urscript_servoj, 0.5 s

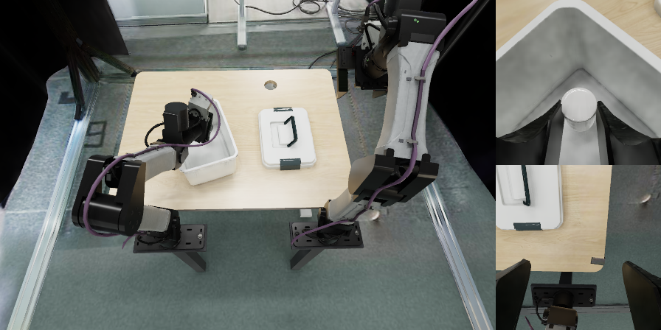R joints -11 86 110 -86 -6 -10, 281 -275 307, 47 1 -88, 0 -100 -1, 87. L joints -11 76 26 23 12 10, 346 130 91, 81 -38 -44, -45 -89 -7, 30. Camera -199 8 838, 47 -1 -88, -2 -100 0
servoj([-0.1966, 1.5057, 1.9145, -1.5021, -0.1011, -0.1724]) # right
rq_move(0) # right
servoj([-0.1976, 1.3213, 0.4531, 0.4006, 0.2124, 0.1817]) # left
rq_move(168) # left

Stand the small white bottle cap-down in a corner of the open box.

servoj([-0.1914, 1.3153, 0.4412, 0.5748, 0.2243, 0.1340]) # left
rq_move(199) # left
